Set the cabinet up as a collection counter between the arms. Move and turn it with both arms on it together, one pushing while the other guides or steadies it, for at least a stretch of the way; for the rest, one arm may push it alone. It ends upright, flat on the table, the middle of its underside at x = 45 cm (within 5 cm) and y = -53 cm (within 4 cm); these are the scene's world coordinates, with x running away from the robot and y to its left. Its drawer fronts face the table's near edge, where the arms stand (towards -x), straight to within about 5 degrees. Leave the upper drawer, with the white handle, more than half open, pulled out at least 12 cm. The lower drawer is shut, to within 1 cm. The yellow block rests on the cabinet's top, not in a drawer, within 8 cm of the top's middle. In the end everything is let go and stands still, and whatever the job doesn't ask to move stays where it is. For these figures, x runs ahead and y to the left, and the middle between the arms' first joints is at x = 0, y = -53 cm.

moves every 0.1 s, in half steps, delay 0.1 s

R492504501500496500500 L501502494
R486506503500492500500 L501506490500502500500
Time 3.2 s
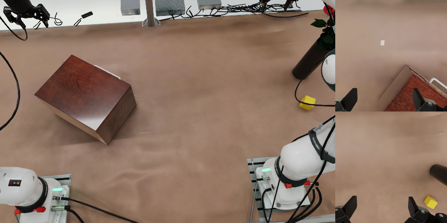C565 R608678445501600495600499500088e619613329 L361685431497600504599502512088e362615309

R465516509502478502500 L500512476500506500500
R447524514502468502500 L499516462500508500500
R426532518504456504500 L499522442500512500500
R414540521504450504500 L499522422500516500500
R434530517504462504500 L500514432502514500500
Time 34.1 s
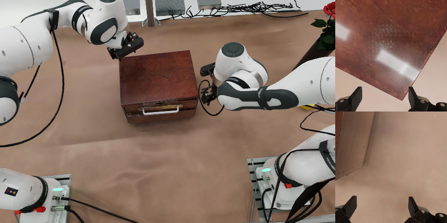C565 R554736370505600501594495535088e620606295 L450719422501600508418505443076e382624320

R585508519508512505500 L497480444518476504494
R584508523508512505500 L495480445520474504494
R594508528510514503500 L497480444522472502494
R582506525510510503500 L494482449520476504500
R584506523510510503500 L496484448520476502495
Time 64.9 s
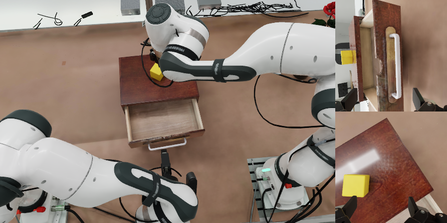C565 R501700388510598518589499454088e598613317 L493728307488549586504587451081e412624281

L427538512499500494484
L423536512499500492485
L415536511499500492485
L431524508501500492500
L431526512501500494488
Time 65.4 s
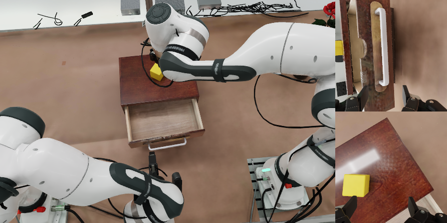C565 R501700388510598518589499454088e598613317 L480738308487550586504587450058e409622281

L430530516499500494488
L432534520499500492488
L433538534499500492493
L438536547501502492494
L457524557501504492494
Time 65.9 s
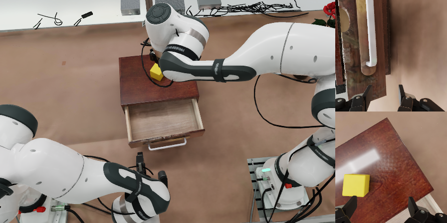C565 R501700388510598518589499454088e598613317 L469745310486550586504587450046e406621282

L473514564501504492500
L489502559501504492500
L497494554501506490500
L505488541503506490500
L505486533503508492500
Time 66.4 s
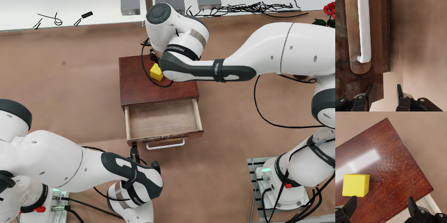C565 R501700388510598518589499454088e598613317 L461750320484551585505586450040e405620284

L510478505503506492504
L514474479503508492500
L516460453502508494521
L516448429502506494517
L513442421502504494517
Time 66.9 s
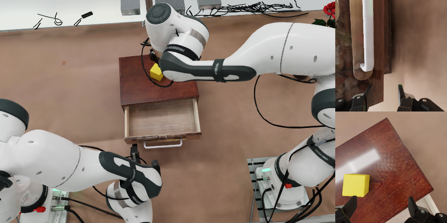C565 R501700388510598518589499454088e598613317 L462749321486551585506586449045e403619284

L515428413502504496524
L518420411502504496519
L516426427502502498527
L515436445502502498516
L511456469502502498508
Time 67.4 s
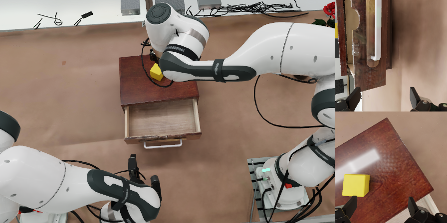C565 R501700388510598518589499454088e598613317 L464739304488550586507586450084e399616277

L507472487
L504482494
L502486496
L502486496
L504486496
L504486496
L504486496
L504486496
L504486496
L504486496
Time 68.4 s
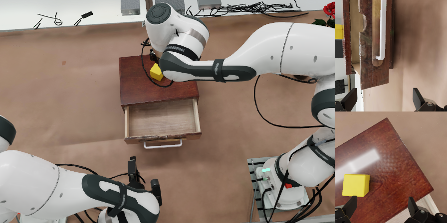C565 R501700388510598518589499454088e598613317 L464736302489550586507587451088e397615275

L504488496
L502490496
L500494498
hold
hold
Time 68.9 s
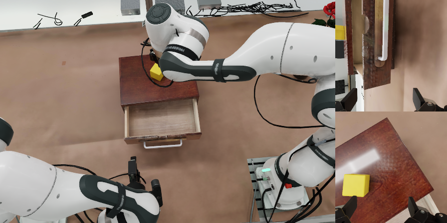C565 R501700388510598518589499454088e598613317 L465734302489550586507587451088e396615275

hold
hold
hold
hold
hold
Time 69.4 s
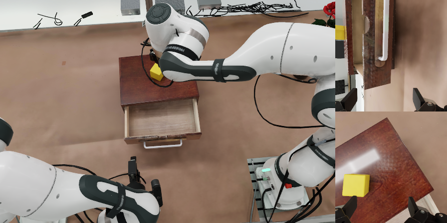C565 R501700388510598518589499454088e598613317 L465734302489550586507587451088e396615275

hold
hold
hold
hold
hold
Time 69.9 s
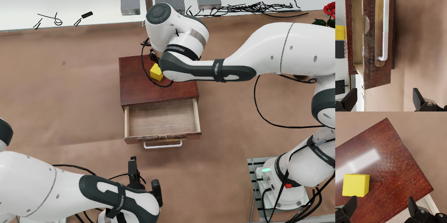C565 R501700388510598518589499454088e598613317 L465734301489550586507587451088e396615275

hold
hold
hold
hold
hold
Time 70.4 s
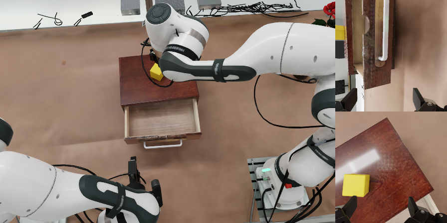C565 R501700388510598518589499454088e598613317 L465734301489550586507587451088e396615275

done
